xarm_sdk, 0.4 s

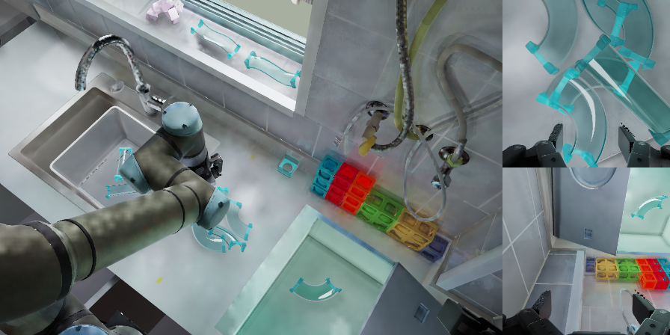R 377 -285 628, 48 -3 -87, 1 100 -3, 88. L 450 314 246, 1 0 -100, -90 44 -1, 62. Camera 166 -47 1156, 39 27 -88, 56 -83 0
right.set_servo_cartesian([376.7, -285.4, 628.4, -177.8, 29.0, -179.2])
right.set_gripper_position(850)
left.set_servo_cartesian([450.4, 314.3, 245.5, -179.6, 0.1, -116.3])
left.set_gripper_position(605)

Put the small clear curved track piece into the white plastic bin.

left.set_servo_cartesian([450.4, 314.3, 240.3, -179.6, 0.1, -116.2])
left.set_gripper_position(606)
